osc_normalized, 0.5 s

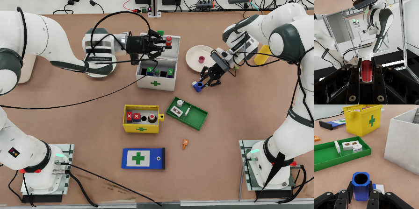R 386 -248 40, -45 73 -52, 85 52 0, 31. L 402 -56 355, -1 -100 1, 97 -1 25, 24. Camera -231 7 1070, 44 -1 -90, -3 -100 0

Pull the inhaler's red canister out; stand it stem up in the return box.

[0.004, 0.000, 0.004, 0.004, 0.000, -0.003, 1.00, 0.020, 0.034, -0.250, 0.005, 0.089, 0.002, 1.00]
